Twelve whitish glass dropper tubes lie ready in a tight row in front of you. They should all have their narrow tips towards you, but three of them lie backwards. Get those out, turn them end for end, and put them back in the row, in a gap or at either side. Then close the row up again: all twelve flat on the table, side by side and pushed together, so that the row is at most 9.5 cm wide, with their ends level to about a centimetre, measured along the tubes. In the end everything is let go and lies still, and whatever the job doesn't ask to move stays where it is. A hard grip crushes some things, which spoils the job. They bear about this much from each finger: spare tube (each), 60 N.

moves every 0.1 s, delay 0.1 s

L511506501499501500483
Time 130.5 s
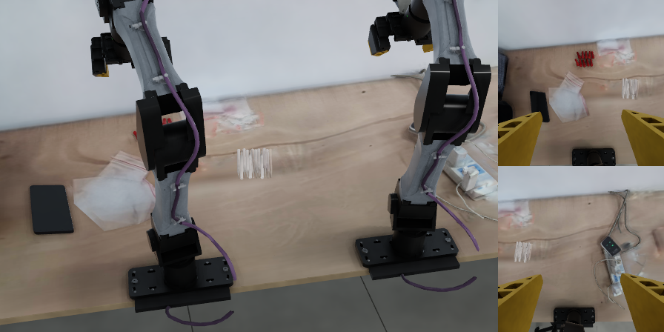C541 R580671540491588547599502516093 L445671516492587548599502514093

L522512502498501499483
L533518503497501499472
L537516503498500500481
L535513503500498500490
L532514503501497500481
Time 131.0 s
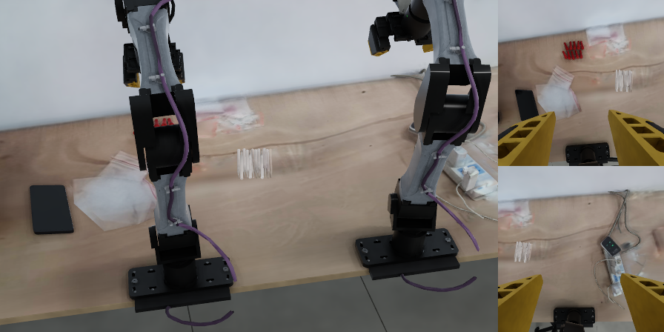C541 R580671540491588547599502516093 L456680517497591541600500508060

L530516504500496500481
L530517504500497500490
L530518505500497500481
L529521506499497500482
L529523506498497499490
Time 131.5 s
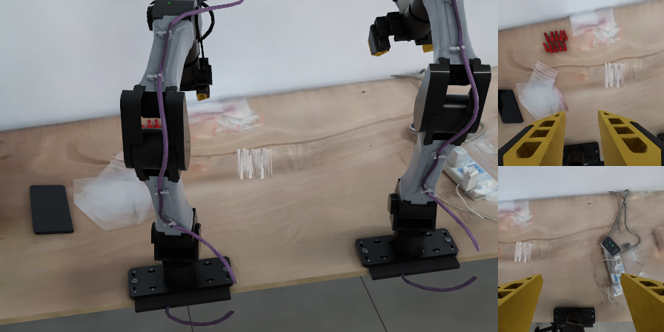C541 R580671540491588547599502516093 L471689517498593535600500504031

L518516507500497500500
L518521507498497499482
L520524507497498499482
L526530507496500499491
L527536507495500499500
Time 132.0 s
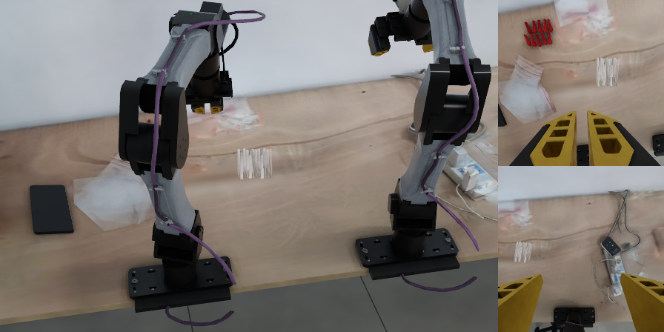C541 R580671540491588547599502516093 L481698518500595531600499503008

L525537507495500499500
L524536507495500498500
L521537507495501498500
L520539505494502497500
L520541504493503496500
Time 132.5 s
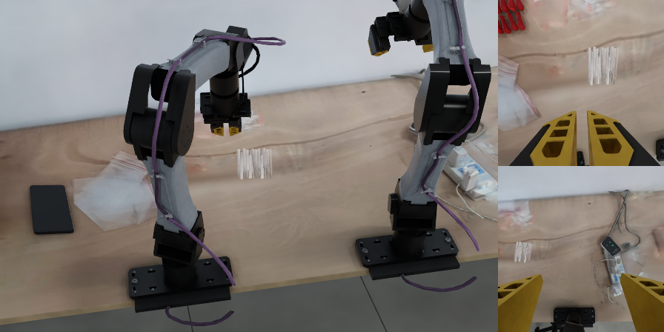C541 R580671540491588547599502516093 L489711519500597522600499501008

L516529503495502496500
L515527502495503495500
L513524501496503495500
L512525500495503495500
L510524500495502496500
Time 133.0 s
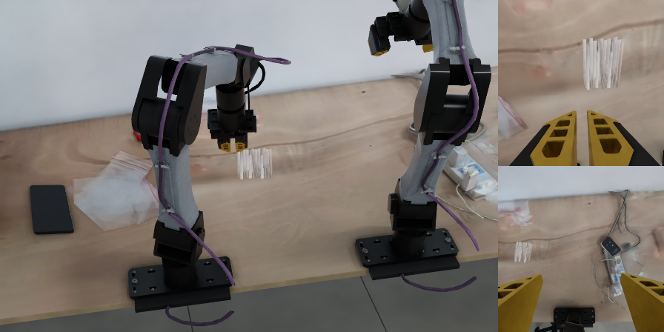C541 R580671540491588547599502516093 L492725520502599515600498499008

L509520501497502497500
L507515501499502497500
L506513500499502498500
L506512500498502498500
L506512500498502498500
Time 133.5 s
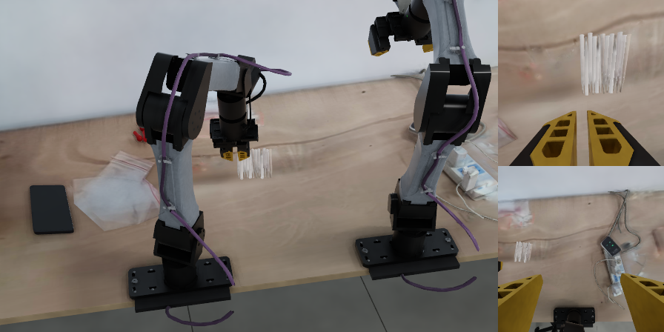C541 R580671540491588547599502516093 L493731521503599514600497499008

L506511499498502498500
L505511498498502498500
L505511498498502498500
L505510498497502498500
L505509497497502499500
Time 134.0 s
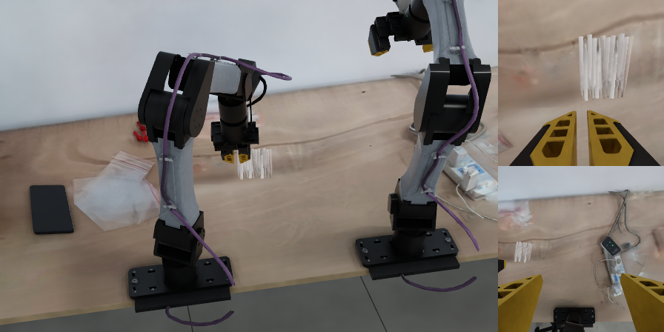C541 R580671540491588547599502516093 L494734522504599514600496499008

L505507497497502499500
L504506496497502498500
L504505496497502499500
L504505495497502499500
L504505495497502499500
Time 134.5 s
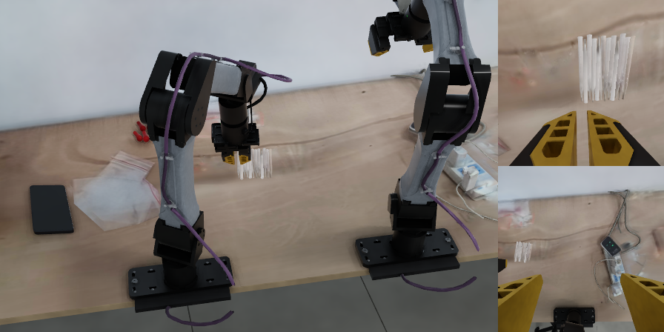C541 R580671540491588547599502516093 L494735522504599514600496499008

L504504495497502499500
L504504495497502499500
L504504495497502499500
L504504495497502499500
L504505495497502499500
L504504495497502499500
L503503496
L502502496
L502502496
L502502497
L502502496
L502502497
L502501497
L502501497
L502501497
L502501497
L502501497
L501501497
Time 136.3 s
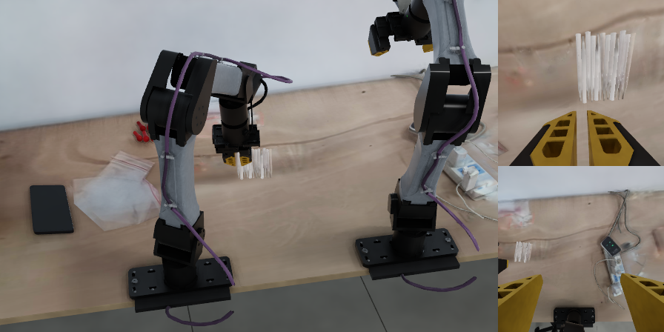C541 R580671540491588547599502516093 L495736522505599513600495498008

L501501497
L500500498
hold
L502505499
L504509499
L505511498
L504510499
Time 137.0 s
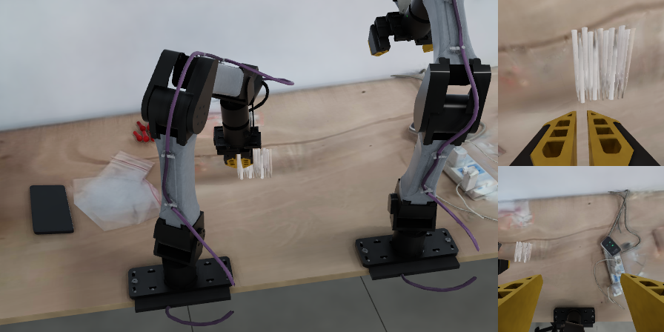C541 R580671540491588547599502516093 L495737521505599511600495496008

L502508502
L501508503
L500508503
L500508502
L500506502
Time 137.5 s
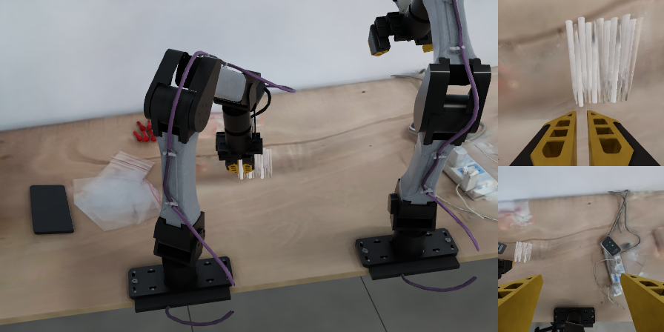C541 R580671540491588547599502516093 L496740521505599510600496495008

L500505502
L500503502
L500502502
L500501502
hold
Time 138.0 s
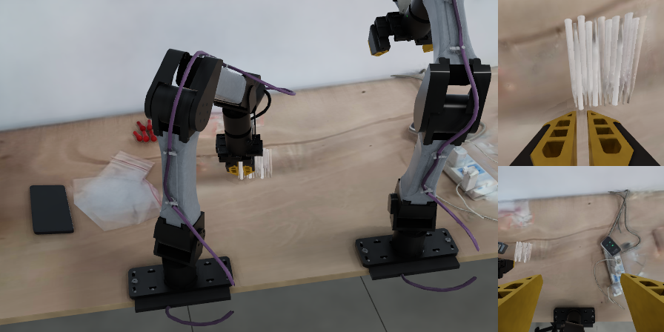C541 R580671540491588547599502516093 L496742521505599511600495495008

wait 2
L500504502
L499507502
L499506501
L499507501
L500507502
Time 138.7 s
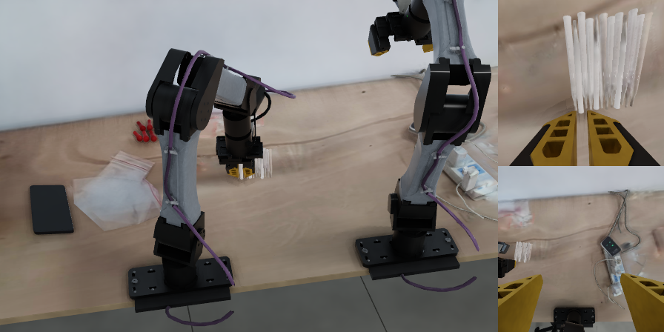C541 R580671540491588547599502516093 L496743521505599511600496495008

L500508502
L499508501
L499504501
L499503501
L499503501
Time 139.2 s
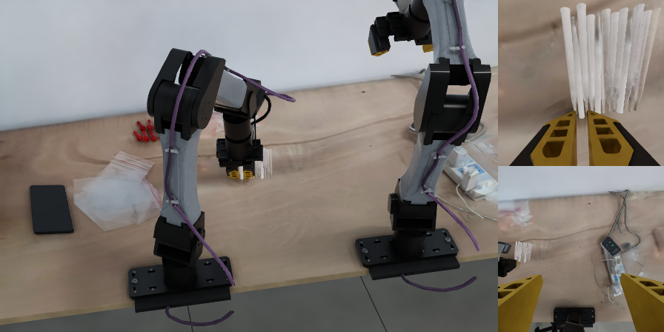C541 R580671540491588547599502516093 L496745521505599511600495495008

L499503500
L499502500
L499502500
L499502500
L499502500
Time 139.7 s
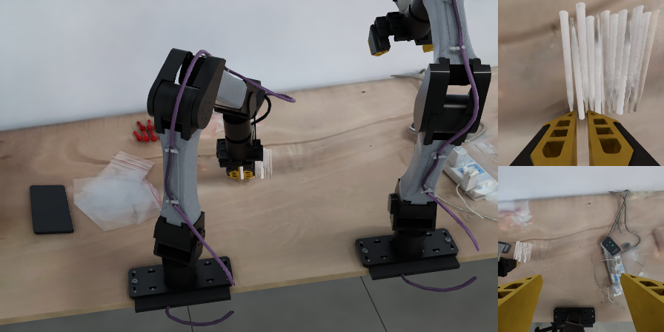C541 R580671540491588547599502516093 L496745522505599512600495495008

L499502500
L499502500
L498502499
L498502499
L499502499
L498502499
L498502499
L498502499
L498502499
L498502499
L498502499
L499502499500500500495
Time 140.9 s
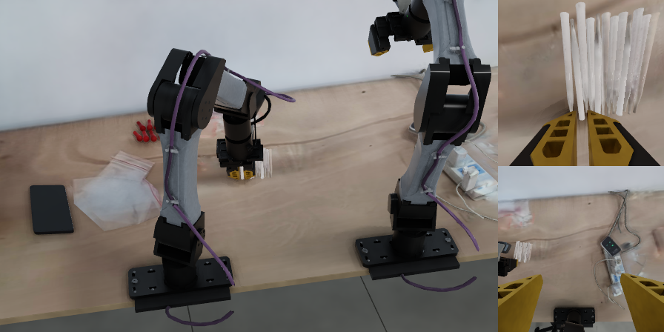C541 R580671540491588547599502516093 L497745522506599512600495496008

L499502499500500500495
L498502498499500501495
L498502498499500501495
L498502498499500501495
L498502498499499501506
L498502498
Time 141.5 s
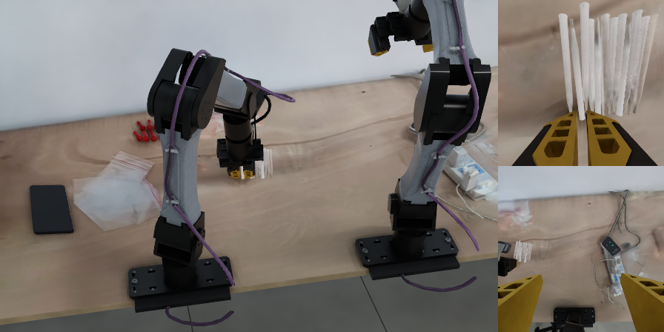C541 R580671540491588547599502516093 L497746522506599512600494496006

L498502498
L498502498
L498502498
L498502498
L498502498
L498502498
L498486496
L498471494
L499460495
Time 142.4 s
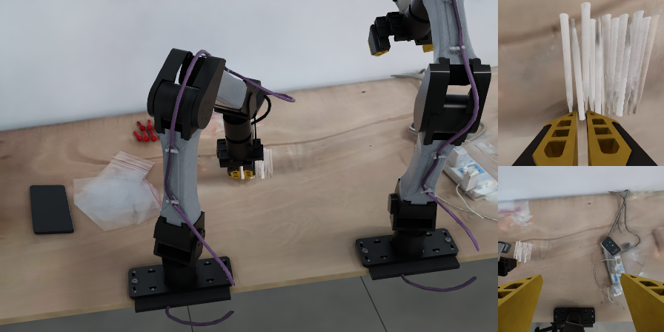C541 R580671540491588547599502516093 L497745522506599512600495497006

L499450497
L501450502503501498500
L501455502504501498500
L500466499503501499500
L500470499
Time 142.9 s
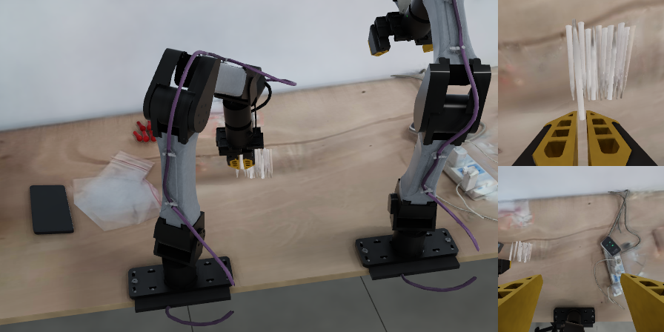C541 R580671540491588547599502516093 L496737521505599509600495498006

L513476496503496497500
L527479494503491495500
L539482490503489494500
L544483488503487494500
L545485489503486493500
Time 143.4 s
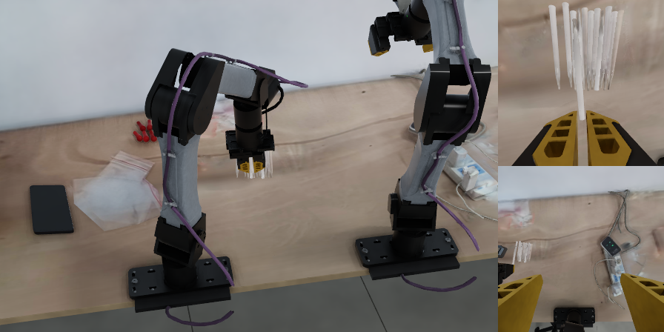C541 R580671540491588547599502516093 L502736517505600507600495502006

L532485496503488494500
L532487497503488494500
L536489497502487494500
L545491494501487494500
L538489498502490494500
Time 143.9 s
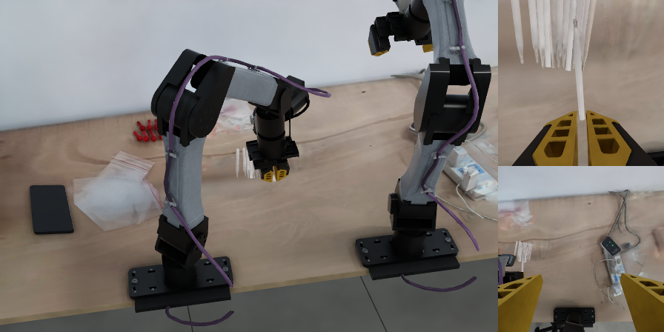C541 R580671540491588547599502516093 L514737510507600506599493515006

L536490499502488494500
L535490500502486493500
L531490501502488494500
L523497502502487494500
L514501507502485494500
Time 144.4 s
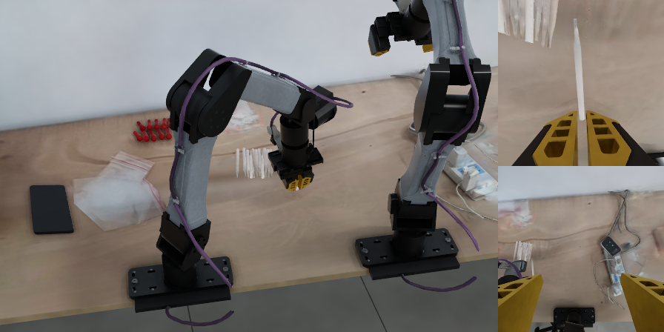C541 R580671540491588547599502516093 L528739505508600505596490528006

L510500508502487495500
L507504506502492496500
L505505504502496497500
L504505503502498498500
L504501503
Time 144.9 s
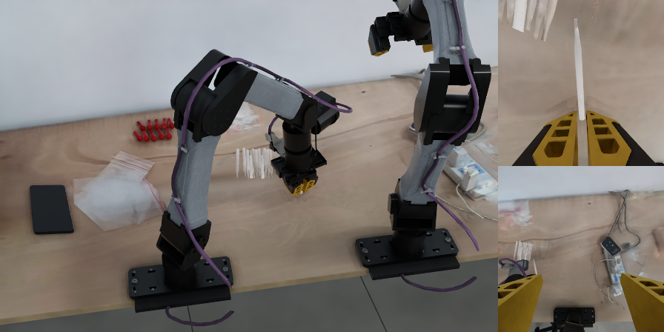C541 R580671540491588547599502516093 L530743506510599507591488539006

L505500504502500498500
L504501503
L504503502
L503503501
L503503501
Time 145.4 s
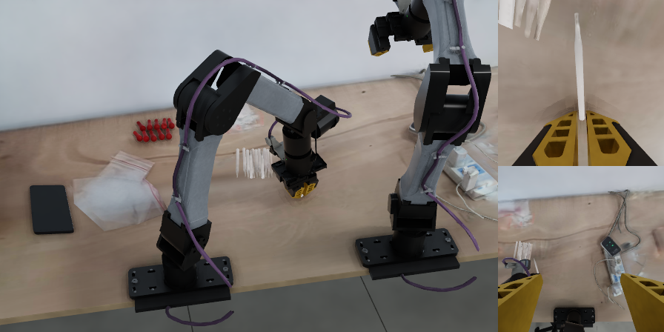C541 R580671540491588547599502516093 L530745507511599507591487540006

L503501501501501499514
L502501500501501499509
L502500500500501499505
hold
L498501498
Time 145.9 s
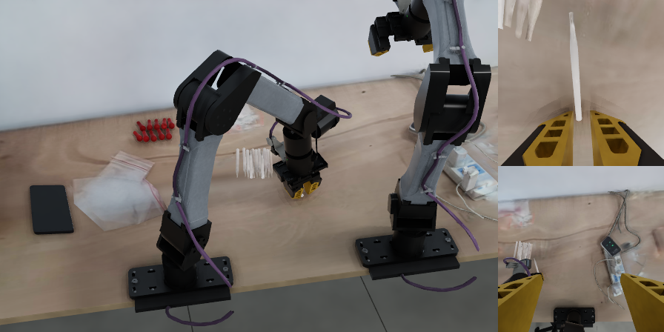C541 R580671540491588547599502516093 L531745507513599508591485539016

L499501499
L498501499
L498501498
L499501498
L499501499
L498486498
L498470498
L500454500
L501439501
L491444507503505499500
L476456509504509500500
L462470511504512502493
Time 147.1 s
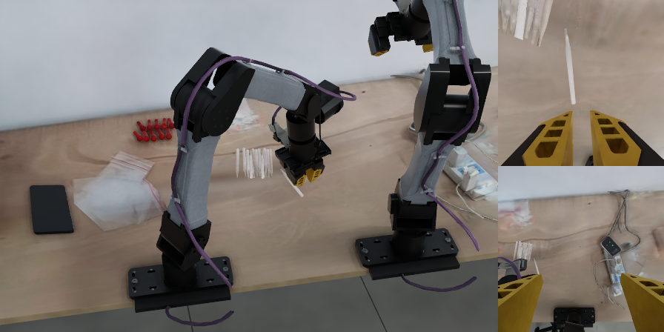C541 R580671540491588547599502516093 L531736508512599508591486538016

L455477516504513503493
L456480513504514503500
L457480513504515503500
L458479513505516503500
L460480514505515503500
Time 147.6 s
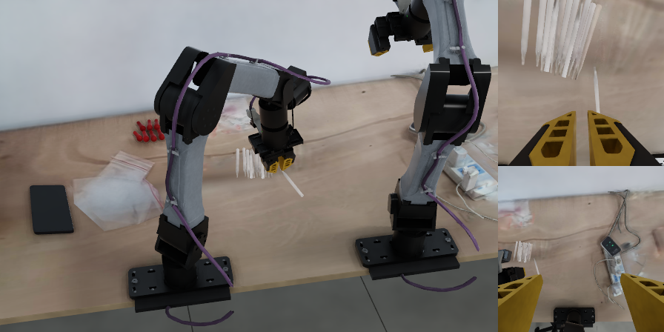C541 R580671540491588547599502516093 L516733515509599509595489530009

L462480512505517503500
L464480512505518503500
L474480506504516503500
L485488502504516502500
L495496499504517502500
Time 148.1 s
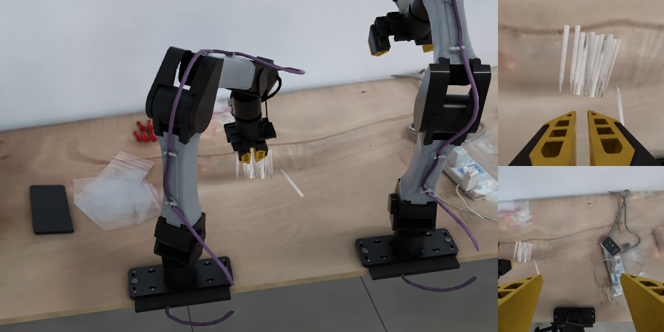C541 R580671540491588547599502516093 L503732521507599509598492518009

L498502500504518502500
L500502505505517501500
L502498509506514500500
L503499510506510499500
L502501509505507499500
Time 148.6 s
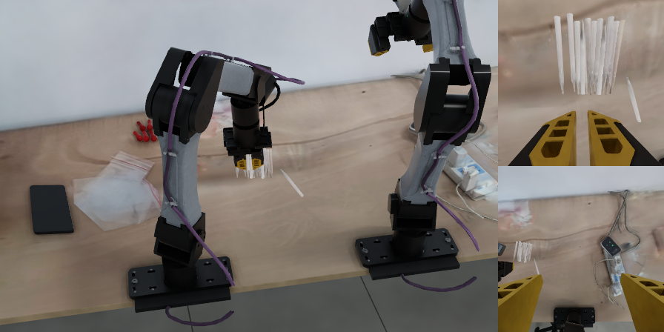C541 R580671540491588547599502516093 L501736519505600508600495501009

L502503508504505499500
L502500508503504500500
L502499509503503500500
L502499509504503499500
L502497509504503499500
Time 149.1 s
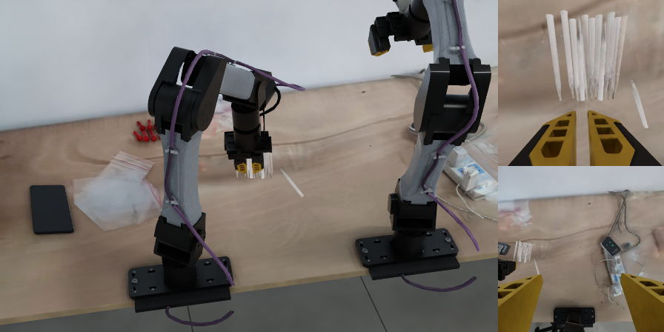C541 R580671540491588547599502516093 L501739520505600508600495498009

L501496508504503499500
L501496507503503500500
L500496506503502500500
L500495505503502500500
L500494505503502500500
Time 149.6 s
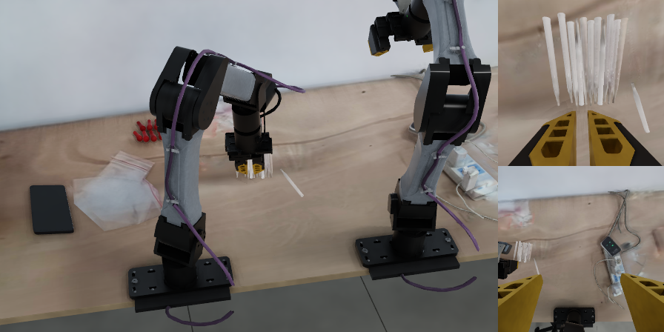C541 R580671540491588547599502516093 L501741521506599509600494498009

L500493505503502499500
L500493505503502499500
L500493505503502499500
L500493505503502500500
L500492505503502500500
L500492505503502500500
L500492505503502499500
L500492505503502499500
L500493505503502499500
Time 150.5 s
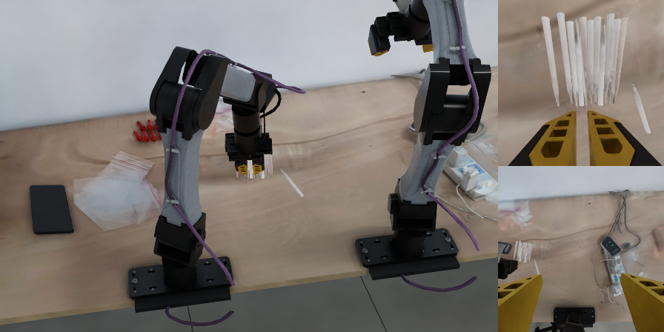C541 R580671540491588547599502516093 L501741521506599509600494497009

L500492505503502500500
L500493505
L500493504
L500493504
L500493504
L500493504
L500493504
L500493504
L500493504
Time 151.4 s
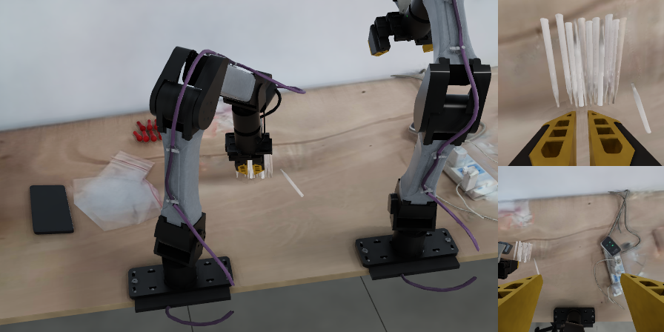C541 R580671540491588547599502516093 L501741521506599509600494496009

L500493504
L500493504
L500493504
L500493504
L500494503
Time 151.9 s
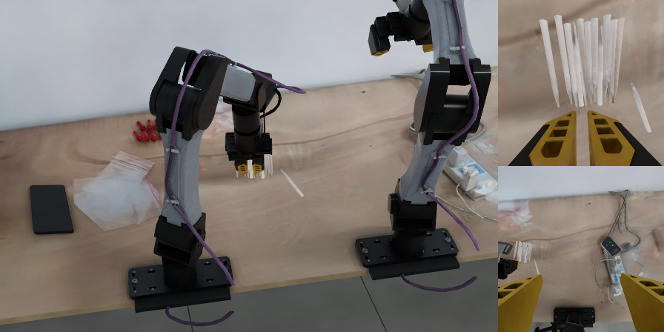C541 R580671540491588547599502516093 L501741521506599510600494495009

L500496503
L500498502
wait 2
L500502502
L499505503
L499506502
L499508502
